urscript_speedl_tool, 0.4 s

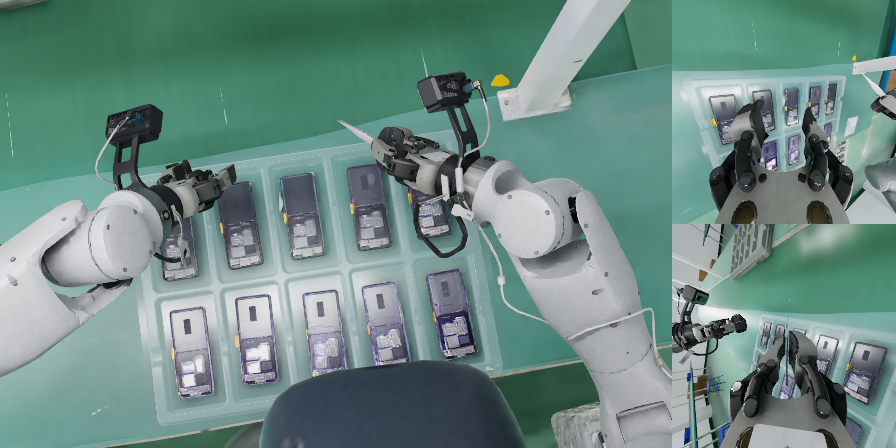R 54 1017 273, -73 50 47, 67 66 33, 4. L -162 1045 237, 36 80 49, 88 -46 11, 50. Camera 1205, 0 99 17, 100 0 0

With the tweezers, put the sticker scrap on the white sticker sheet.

speedl(in_tool([0.000, 0.000, 0.000, 0.00, 0.00, 0.00]), a=5) # right
rq_move(249) # right
speedl(in_tool([-0.030, -0.179, -0.024, 0.25, 0.36, 0.91]), a=5) # left
rq_move(149) # left
